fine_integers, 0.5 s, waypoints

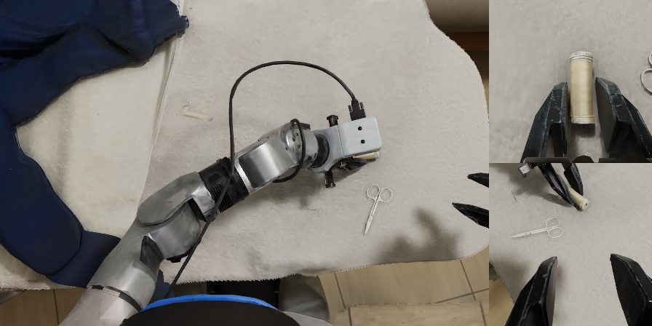R 196 -320 152, 47 58 -67, 80 -60 3, 39. L 280 -208 53, 8 -78 -62, -99 -11 0, 18. Camera 100 -14 710, 25 -1 -97, -3 -100 0
19576,-32028,15174,-23159,-11788,-10559,3934,28005,-20812,5308,17886,-16036,8564,1845

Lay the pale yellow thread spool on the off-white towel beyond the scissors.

19602,-31992,15179,-23135,-11935,-10412,4028,27593,-21199,5308,17693,-16242,8599,1304
